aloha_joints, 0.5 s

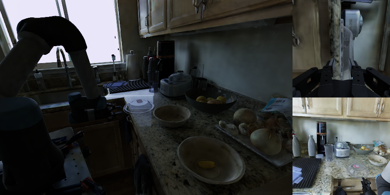R joints -133 -37 113 -75 -205 90, 433 332 4, 95 -31 0, 0 0 100, 30. Camera 98 -480 424, 53 77 -37, 81 -58 -4
[-2.320, -0.650, 1.971, -1.317, -3.573, 1.572, 0.35]

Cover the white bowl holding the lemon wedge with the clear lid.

[-2.347, -0.648, 1.961, -1.310, -3.599, 1.571, 0.35]
